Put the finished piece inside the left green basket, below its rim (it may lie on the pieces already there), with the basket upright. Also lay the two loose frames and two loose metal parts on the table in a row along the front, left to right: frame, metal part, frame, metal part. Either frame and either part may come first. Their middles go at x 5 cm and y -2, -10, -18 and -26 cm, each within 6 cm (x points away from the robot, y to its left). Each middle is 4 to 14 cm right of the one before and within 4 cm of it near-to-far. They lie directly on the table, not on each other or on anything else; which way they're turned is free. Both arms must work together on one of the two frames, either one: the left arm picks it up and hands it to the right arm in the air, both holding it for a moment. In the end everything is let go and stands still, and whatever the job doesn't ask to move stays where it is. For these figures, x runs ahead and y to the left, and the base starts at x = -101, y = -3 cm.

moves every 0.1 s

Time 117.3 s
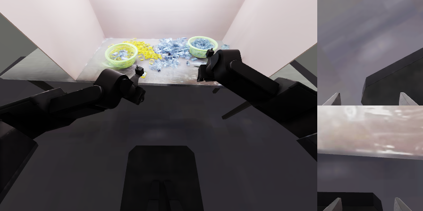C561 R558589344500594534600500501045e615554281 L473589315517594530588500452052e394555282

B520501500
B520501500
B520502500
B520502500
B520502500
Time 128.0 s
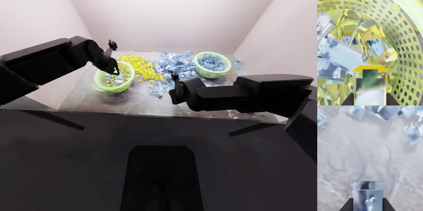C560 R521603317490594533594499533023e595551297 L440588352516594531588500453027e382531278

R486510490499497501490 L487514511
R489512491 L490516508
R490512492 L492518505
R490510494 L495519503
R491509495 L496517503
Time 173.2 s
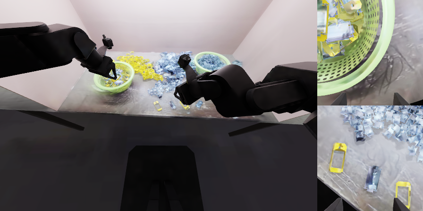C560 R520575307468582547583500556043e604540296 L445575330510597523592499461041e379512275

hold
hold
hold
hold
hold
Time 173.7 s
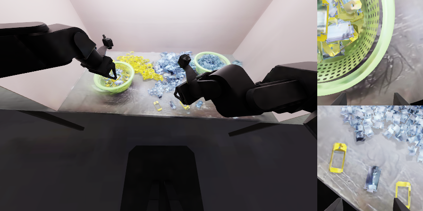C560 R520575307468582547583500556043e604540296 L445575330510597523592499461041e379512275

done
